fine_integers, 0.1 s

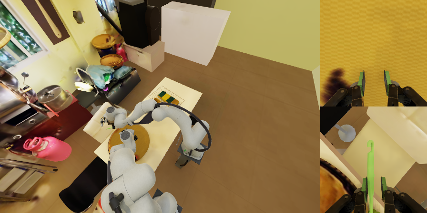R 788 -32 26, 21 14 -97, 78 -62 7, 28. L 491 13 58, 17 -6 -98, -31 -95 0, 41. Camera 63 148 1184, 31 -48 -82, -85 -53 0
78792,-3151,2618,-27683,-13427,-3871,2819,49148,1323,5823,30634,-4824,2772,4058

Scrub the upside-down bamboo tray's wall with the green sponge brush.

78872,-3148,2807,-27703,-13438,-3964,2754,47335,2286,3637,30735,-4842,2128,3977
